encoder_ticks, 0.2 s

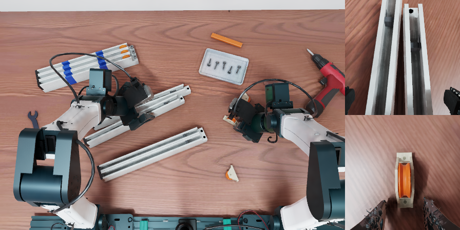R joints 3 98 44 -19 -26 -52, 310 -169 15, 24 44 -87, 85 -52 -2, 35. L joints -4 103 53 -16 39 53, 358 129 56, 28 -63 -72, -91 -42 1, 80. Camera 21 10 900, 34 4 -94, 1 -100 -4
2086,3161,2545,1829,1757,1455,35,1999,3221,2645,1871,2492,2649,80

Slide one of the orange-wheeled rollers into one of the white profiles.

2090,3151,2539,1829,1766,1458,34,2011,3234,2638,1880,2513,2677,80
